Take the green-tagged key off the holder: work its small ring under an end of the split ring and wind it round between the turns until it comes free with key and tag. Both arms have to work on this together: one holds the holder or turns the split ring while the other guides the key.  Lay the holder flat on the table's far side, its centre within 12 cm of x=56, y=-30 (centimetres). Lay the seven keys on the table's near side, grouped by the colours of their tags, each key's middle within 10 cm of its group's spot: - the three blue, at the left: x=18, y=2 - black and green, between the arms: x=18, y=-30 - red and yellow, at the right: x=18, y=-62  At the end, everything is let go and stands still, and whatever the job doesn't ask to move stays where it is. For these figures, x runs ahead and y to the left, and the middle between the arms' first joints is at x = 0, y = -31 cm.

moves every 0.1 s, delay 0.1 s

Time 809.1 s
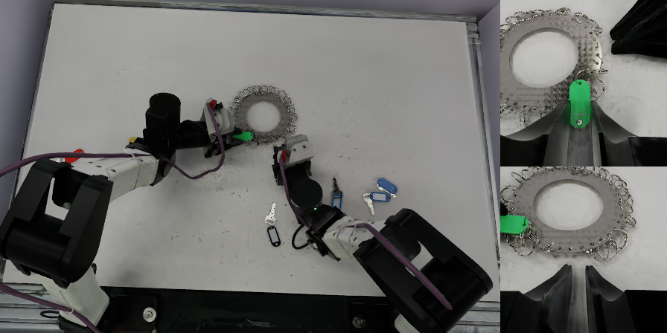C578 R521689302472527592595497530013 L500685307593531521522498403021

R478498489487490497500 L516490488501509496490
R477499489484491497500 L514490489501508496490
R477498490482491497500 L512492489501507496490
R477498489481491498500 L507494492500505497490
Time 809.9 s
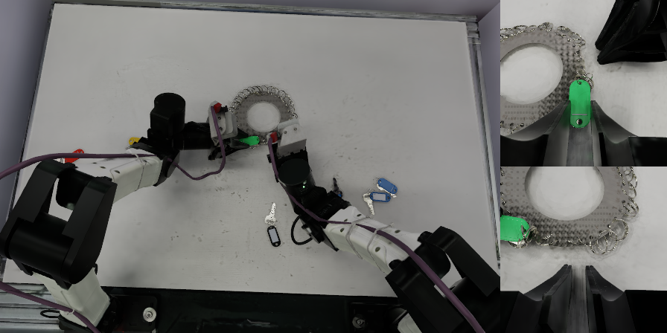C578 R522690301479552582595492530013 L503683304595527513514498401021

R476496485480490500500 L499499502
R476495484479490500500 L499500502
R476494484479491501500
R476494484479491501500 L500501501
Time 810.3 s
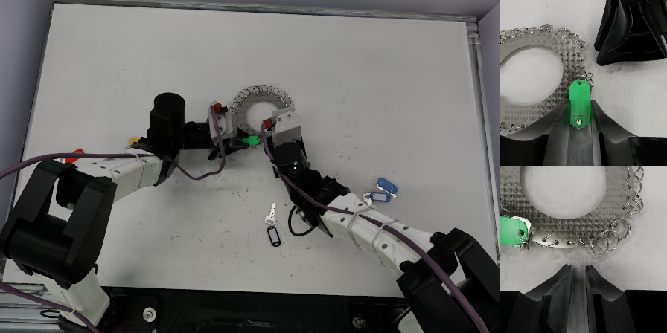C578 R522690301482564575595491531013 L503683304595527513514498401021

R476494486480492502500
R476496487480492502500
R476499486479493501500 L500502500
R476499485479493501500 L500503499
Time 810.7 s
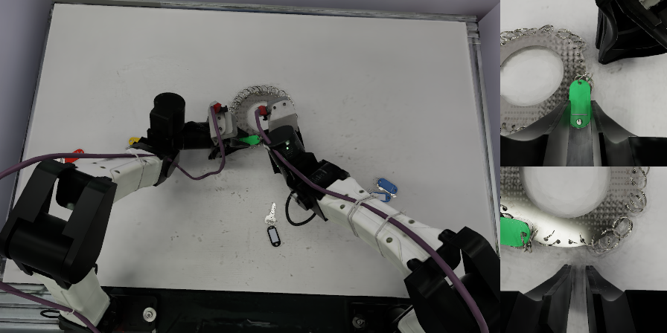C578 R521689301485575565594491532013 L504683304596527513514499401021

R476497485479493501500 L500503499
R477496485479494502500 L500503499
R478495485479494502500 L501504498
R478496484479495502500 L501505498
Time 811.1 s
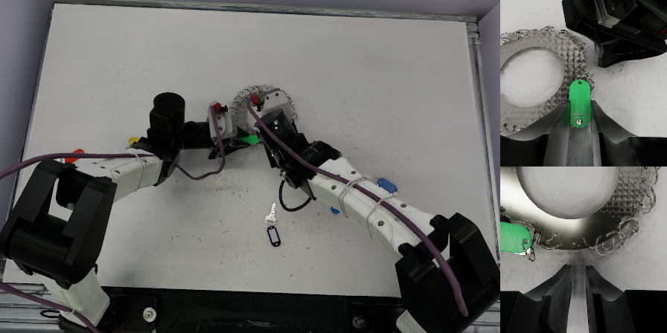C578 R521690302490585552594490534012 L504682304596526513514499401021

R478496484479495502500 L501505497
R477495485479496502500 L501506497
R477494486481496503500 L500506496
R476493487483496504500 L500507496
